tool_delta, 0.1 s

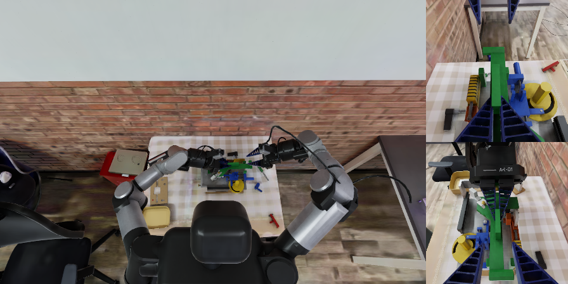R 173 972 390, -85 53 -1, -2 -1 100, 38. L 85 1035 389, 90 44 2, 2 1 -100, 10. Camera 1296, 0 89 45, 100 0 0

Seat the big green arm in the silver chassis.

R500500500500500500501 L495500500500500500490
